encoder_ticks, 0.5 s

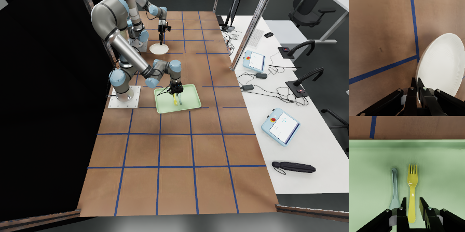R joints 68 -85 131 -138 -90 58, 430 -397 62, 0 0 -100, -98 -18 0, 27. L joints -49 -82 -144 -74 68 57, 283 312 64, -10 -59 -80, -13 -79 60, 5. Camera 408 -1135 988, 1 50 -87, 100 -1 1
2826,1081,3542,480,1021,2706,27,1495,1114,410,1202,2824,2695,5

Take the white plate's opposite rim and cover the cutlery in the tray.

2826,1081,3542,480,1021,2706,27,1495,1123,416,1190,2824,2695,0
